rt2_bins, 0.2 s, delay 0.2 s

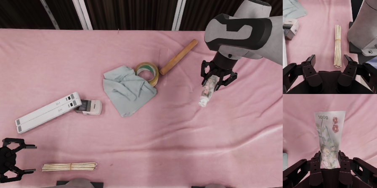R 432 -234 105, -39 16 -91, -39 -92 0, 37. L 130 405 98, 12 -67 -73, -99 -14 -3, 66. Camera 88 31 871, 36 0 -93, 4 -100 1

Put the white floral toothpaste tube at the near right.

0 90 113 126 128 128 126 255 165 140 130 124 126 152 2
